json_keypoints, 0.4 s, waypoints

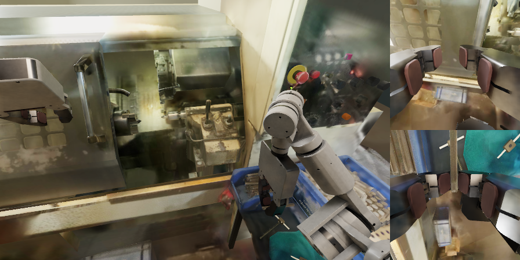R 446 -281 135, -7 -10 -99, -99 -12 8, 20. L 506 409 506, 63 30 -72, 35 -93 -8, 44. Base. Camera 58 1 806, 80 0 -60, 0 -100 0
{"right": {"points": [454.9, -269.7, 253.8, 465.7, -279.1, 133.0, 426.5, -283.7, 136.3]}, "left": {"points": [430.2, 373.0, 592.1, 517.0, 379.2, 503.5, 494.5, 438.7, 508.6]}, "base": [0.0, 0.0, 0.000]}

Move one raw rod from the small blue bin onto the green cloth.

{"right": {"points": [384.1, -290.7, 201.2, 392.6, -300.0, 80.3, 354.0, -306.1, 84.4]}, "left": {"points": [430.1, 373.0, 592.1, 517.0, 379.0, 503.6, 494.5, 438.7, 508.7]}}
